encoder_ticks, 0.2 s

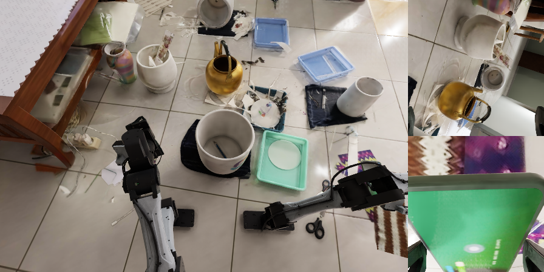R joints -77 128 109 -62 -16 110, 149 -650 79, 30 -9 -95, 11 99 -6, 80. L joints 17 39 59 -47 4 -99, 234 259 321, 87 19 -46, 40 28 87, 97. Camera -129 41 971, 47 3 -88, 3 -100 -2
1171,3508,3291,1344,1866,3295,80,2238,2491,2714,1517,2088,924,97

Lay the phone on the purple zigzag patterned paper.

1156,3559,3269,1392,1836,3302,39,2238,2491,2714,1517,2088,924,98
